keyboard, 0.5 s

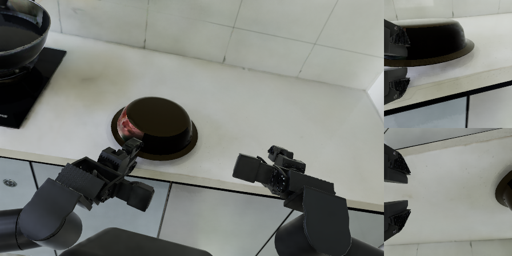R 320 600 513, 8 64 76, 15 -76 63, 27. L -28 670 553, 35 49 80, -20 87 -45, 19. Camera 703, 13 70 70, 98 -19 0

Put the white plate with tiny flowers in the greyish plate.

L> f6 s1 k5 j2 z2
